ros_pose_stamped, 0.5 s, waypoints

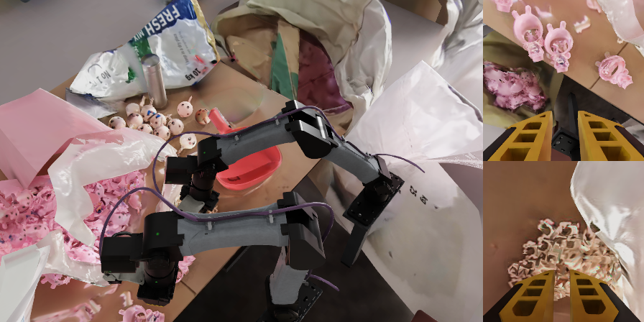R 356 150 27, 12 19 -98, 95 26 16, 11. L 205 407 197, 13 9 -99, 55 -84 -1, 21. Camera -165 580 1137, 39 -46 -80, -77 -64 0
right_pose: {position: {x: 0.3559, y: 0.1505, z: 0.0266}, orientation: {x: -0.600, y: -0.792, z: -0.110, w: 0.010}}
right_gripper: {position: 0.0110}
left_pose: {position: {x: 0.2047, y: 0.4068, z: 0.1971}, orientation: {x: -0.955, y: -0.285, z: -0.073, w: 0.025}}
left_gripper: {position: 0.0206}

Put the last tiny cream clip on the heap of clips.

right_pose: {position: {x: 0.3609, y: 0.1426, z: 0.0305}, orientation: {x: -0.605, y: -0.789, z: -0.102, w: -0.012}}
right_gripper: {position: 0.0000}
left_gripper: {position: 0.0209}
